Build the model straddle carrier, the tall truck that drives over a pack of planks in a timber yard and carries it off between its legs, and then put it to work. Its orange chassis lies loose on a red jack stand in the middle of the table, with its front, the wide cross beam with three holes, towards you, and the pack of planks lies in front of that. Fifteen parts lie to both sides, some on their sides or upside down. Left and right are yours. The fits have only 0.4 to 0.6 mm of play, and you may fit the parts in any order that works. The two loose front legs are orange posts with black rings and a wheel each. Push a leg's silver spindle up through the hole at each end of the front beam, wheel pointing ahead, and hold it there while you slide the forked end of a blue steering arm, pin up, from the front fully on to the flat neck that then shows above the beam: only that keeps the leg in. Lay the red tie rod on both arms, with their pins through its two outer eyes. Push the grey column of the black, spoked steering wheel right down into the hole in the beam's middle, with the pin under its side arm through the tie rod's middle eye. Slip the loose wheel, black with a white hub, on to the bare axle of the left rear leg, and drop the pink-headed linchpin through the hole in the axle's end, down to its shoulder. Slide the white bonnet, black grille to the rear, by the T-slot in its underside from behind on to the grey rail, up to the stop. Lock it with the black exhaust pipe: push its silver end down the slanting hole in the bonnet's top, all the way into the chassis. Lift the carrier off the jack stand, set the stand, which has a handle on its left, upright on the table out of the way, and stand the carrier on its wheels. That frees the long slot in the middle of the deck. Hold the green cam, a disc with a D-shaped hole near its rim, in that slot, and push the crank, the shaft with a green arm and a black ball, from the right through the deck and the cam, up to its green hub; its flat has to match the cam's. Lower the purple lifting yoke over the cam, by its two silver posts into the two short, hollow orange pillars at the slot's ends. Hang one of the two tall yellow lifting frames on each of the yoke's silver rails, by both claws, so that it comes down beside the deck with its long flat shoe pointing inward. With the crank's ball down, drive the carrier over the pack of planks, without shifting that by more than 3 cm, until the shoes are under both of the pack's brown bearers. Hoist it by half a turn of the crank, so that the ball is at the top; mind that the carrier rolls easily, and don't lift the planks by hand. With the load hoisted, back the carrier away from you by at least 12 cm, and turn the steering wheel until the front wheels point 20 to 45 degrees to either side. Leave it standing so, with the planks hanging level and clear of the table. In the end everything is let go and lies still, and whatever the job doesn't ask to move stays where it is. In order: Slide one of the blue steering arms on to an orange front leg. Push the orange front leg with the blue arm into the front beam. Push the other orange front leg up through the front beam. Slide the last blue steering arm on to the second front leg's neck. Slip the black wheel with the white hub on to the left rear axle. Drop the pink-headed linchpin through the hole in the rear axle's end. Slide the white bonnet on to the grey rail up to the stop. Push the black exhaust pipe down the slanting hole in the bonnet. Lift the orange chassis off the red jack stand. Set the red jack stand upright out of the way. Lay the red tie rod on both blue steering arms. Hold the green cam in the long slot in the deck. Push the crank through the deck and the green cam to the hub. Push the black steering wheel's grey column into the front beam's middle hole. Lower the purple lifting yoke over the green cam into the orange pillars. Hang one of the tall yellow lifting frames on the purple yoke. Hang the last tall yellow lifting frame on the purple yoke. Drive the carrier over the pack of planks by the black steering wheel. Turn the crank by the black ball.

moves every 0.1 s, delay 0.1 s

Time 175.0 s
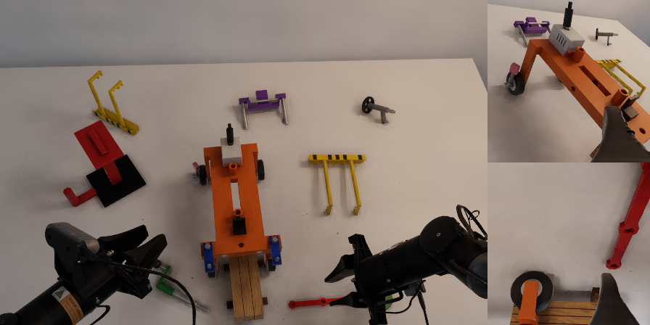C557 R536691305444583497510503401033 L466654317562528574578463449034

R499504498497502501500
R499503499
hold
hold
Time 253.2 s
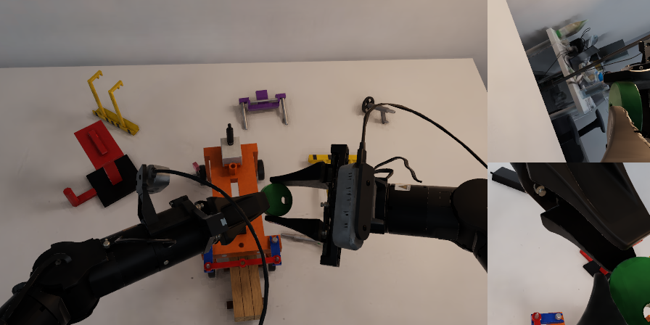C557 R507624316408530525515469594041 L504621314587513547533413464029

L509506507
L507506506
L505505505
L503505504
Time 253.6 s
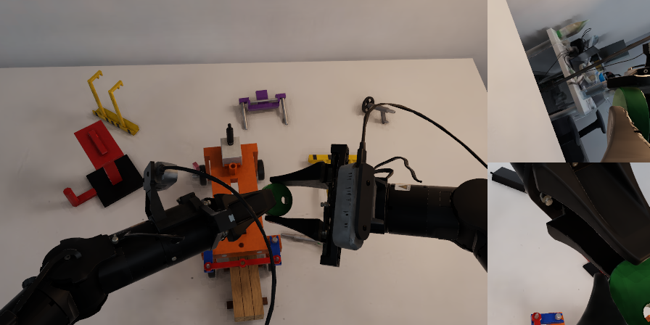C557 R507624316408530525515469594041 L506621315587514547533413464029

L503504503
L503505503
L502505503
L502504502499500500492
L501502501500500499492
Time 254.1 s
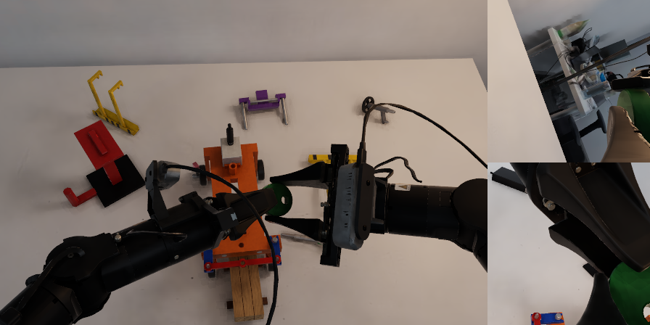C557 R507624316408530525515469594041 L506622316587514547533412465027

L500501501500500499495
hold
hold
hold
L500499500500500499479
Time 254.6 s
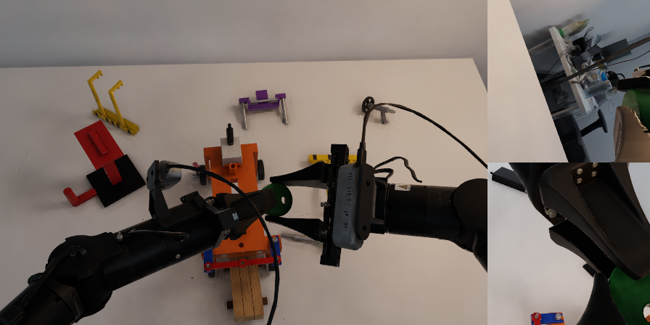C557 R507624316408530525515469594041 L506623316587515547534413465021

L500499499500500499479
L501499499500500499490
L500499499500500499490
L500499500500500499490
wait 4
R500501500500500500516
R500501500500500500516
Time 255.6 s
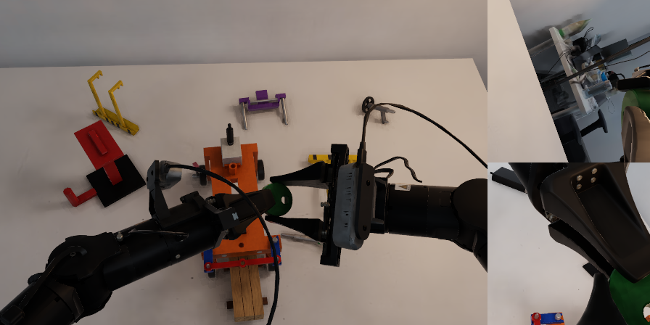C557 R507624316408530525515469594042 L506623316587515547534413465012

R500501500500500500514
hold
hold
hold
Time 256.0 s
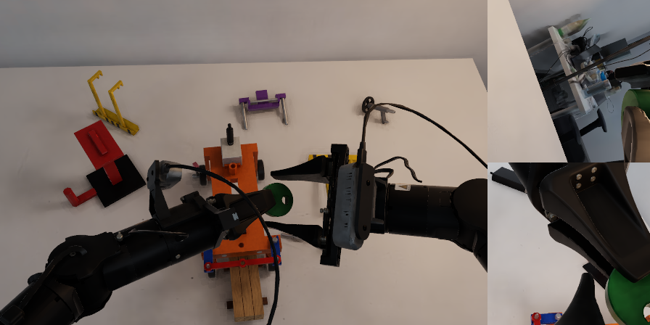C557 R507624316408530525515469594056 L506622316587514547533413465012

hold
R508497497
R516495495
R522493494
R524492489
R525497490498502499500 L493505505497498503490
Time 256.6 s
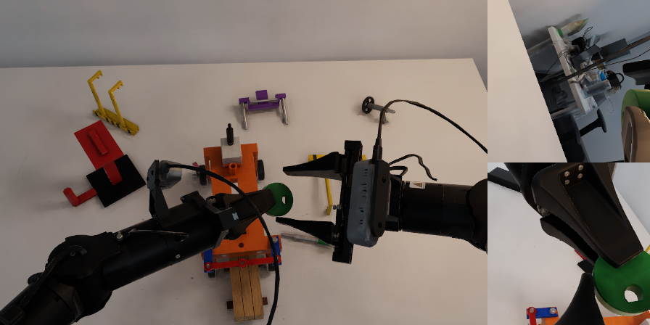C557 R512622316408529526517468593056 L506622316587514547533412465012

R524502492497506500500 L487510510495496506490
R523516501494508498500 L480518512493493511490
R522527509492509497500 L476525512493493515490
R518529511492508497500 L477524511494493515490
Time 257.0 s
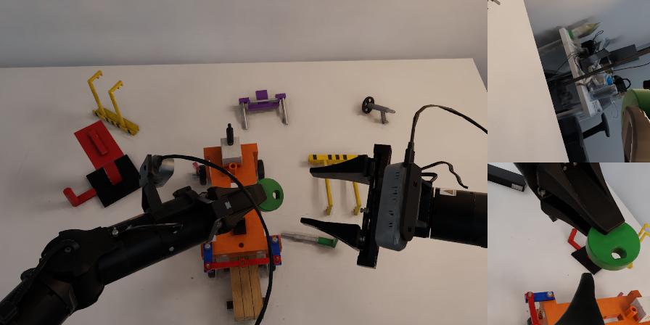C557 R519623316410530532523471593056 L503625319585521549537411474012

R518532516491508497500 L474524510495493516490
R519534521490509498500 L474524508495493516490
R519534522489508498500 L474523506495493516490
R520536521489509499500 L475523504494493516490
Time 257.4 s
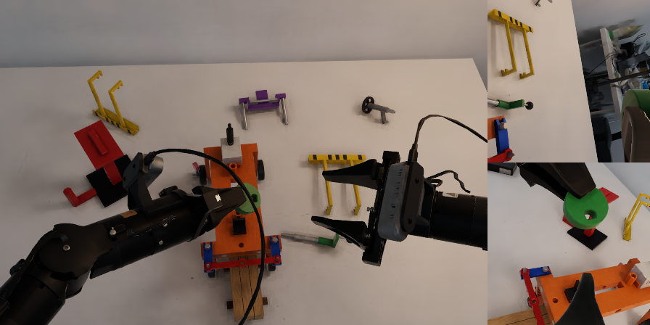C557 R525632321414535536531479593056 L496633322577537552550414487012

R521537520488509500500 L474523503494493516490
R520536517489509500500 L475522503494493515490
R521536515489509500500 L474522503494493515490
R522537513490510500500 L473522503494492515490
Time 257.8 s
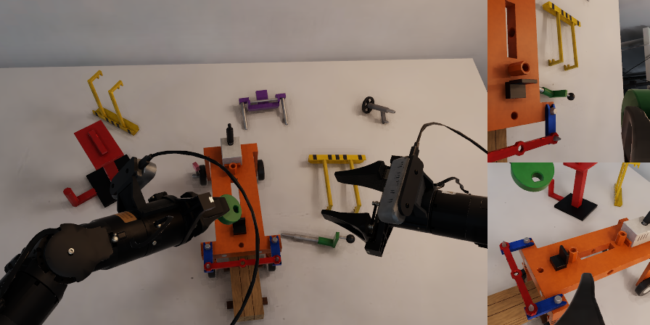C557 R531643327418541540540491591056 L490641322568553551561421501012

R522535511490509500500 L474521503495492515490
R515523506494506500500 L470526504494490516490
R508512503497503501500 L467529506492489518490
R503504500 L465533507491487519490
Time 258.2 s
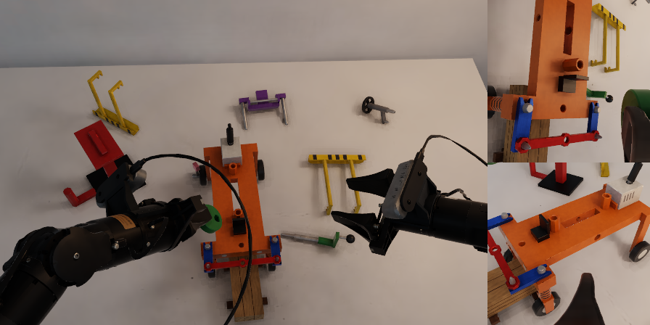C557 R536653331422545543548499588056 L483648322556566550570430516012

R501502500 L463535508491486520490
R501502499 L463535508491485520490
R501503499 L463534508492485519490
R501502499 L463534508493485519490
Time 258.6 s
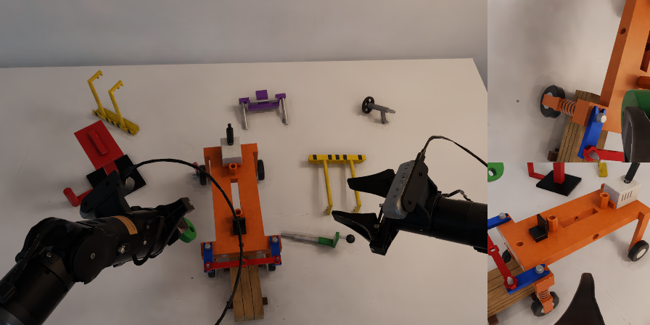C557 R537653331422544544549499587056 L473659322535582546576446537012

L463534508493485519490
L472524506496491515490
L472525505496491515490
L470528505495491516490
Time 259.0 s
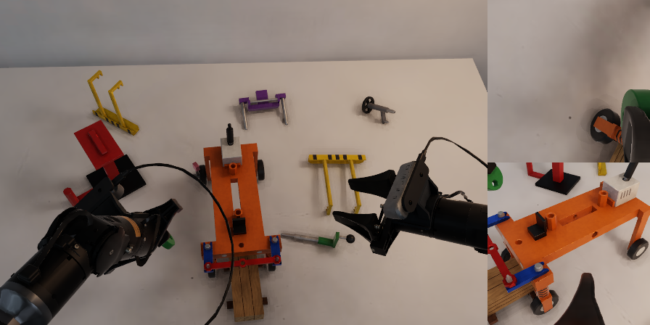C557 R537653331422545544549499587056 L464669323516590541575462555012

L473525504496492515490
L471527502496492516490
L468529501495492517490
L472526501496493515490
